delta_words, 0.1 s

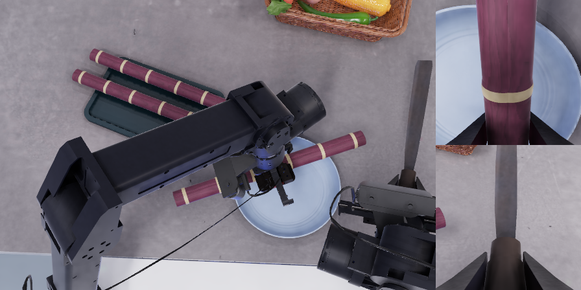R 236 684 195, 37 49 79, 93 -26 -27, 26. L 36 769 253, 8 100 3, -31 0 95, 28. Camera 852, -7 93 36, 100 7 0

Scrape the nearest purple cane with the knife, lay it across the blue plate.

R left 3 up 5 away 5 tipaway 2 tipleft 1 close 26 L right 8 down 8 near 11 ccw 3 tipright 1 close 28
